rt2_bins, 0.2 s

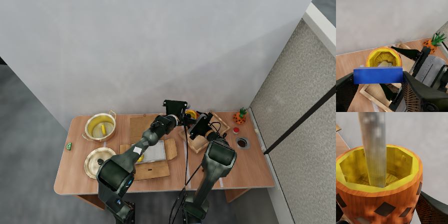R 435 -191 104, 83 45 -34, 56 -62 55, 82. L 381 -127 214, 59 -45 -67, -35 -89 29, 56. Camera -122 -37 1001, 56 -2 -83, -3 -100 0

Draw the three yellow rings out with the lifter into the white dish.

0 128 128 128 128 128 128 102 130 126 125 128 128 128 152
